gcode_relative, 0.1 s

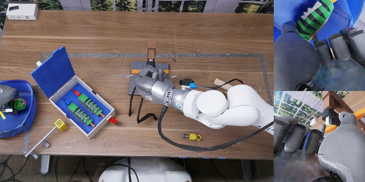R 493 -2 359, 97 -3 -25, -3 -100 -1, 44, tips -76 -135 228, -74 -188 229, -35 -148 128, -15 -150 123, 1 -156 118. L 488 543 77, 1 19 -98, 99 13 4, 47, tips -61 142 222, -62 201 222, -27 155 120, -5 155 118, 13 161 109. Camera 53 51 1195, 40 -1 -92, -1 -100 0

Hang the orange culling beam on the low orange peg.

T1 G91 G1 X3.7 Y-0.4 Z-0.9 A0.0 B0.0 C0.0 S45.8
T2 G91 G1 X0.0 Y-0.5 Z-9.4 A0.0 B0.0 C0.0 S0.0
